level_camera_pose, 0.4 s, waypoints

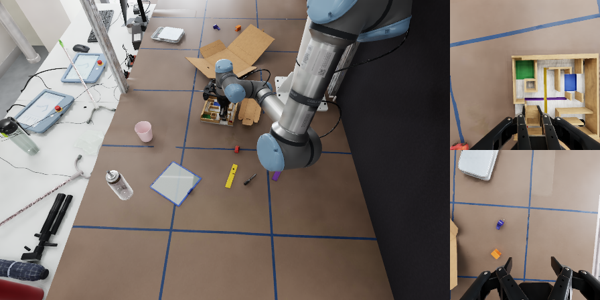R 4 815 1913, 2 100 5, -5 -5 100, 87. L -7 998 906, 0 100 0, 23 0 97, 29. Camera 1020, 0 82 57, 100 1 0
R501704728502600505495495600087 L498750477500600500523500597029

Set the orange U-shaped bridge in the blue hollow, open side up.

L498749477500600500523500597042
